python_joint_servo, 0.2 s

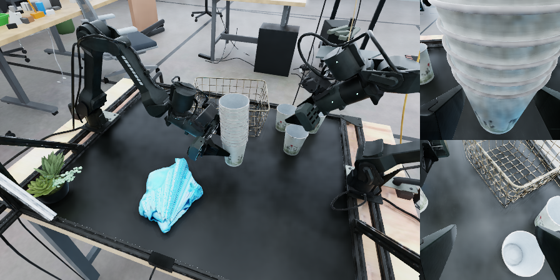R joints -11 41 40 -45 6 5, 66 -235 188, 24 66 -71, 94 -33 1, 79. L joints -6 115 57 41 0 0, -58 -78 122, -11 -95 -30, -99 11 0, 65. Camera -550 -184 593, 70 24 -67, 32 -95 0
right.servo_j([-0.197, 0.716, 0.706, -0.790, 0.104, 0.085])
right.gripper.move(0.079)
left.servo_j([-0.099, 1.999, 0.987, 0.713, 0.003, 0.004])
left.gripper.move(0.065)

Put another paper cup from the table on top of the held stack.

right.servo_j([-0.392, 0.557, 0.497, -0.727, 0.051, 0.039])
right.gripper.move(0.080)
left.gripper.move(0.061)
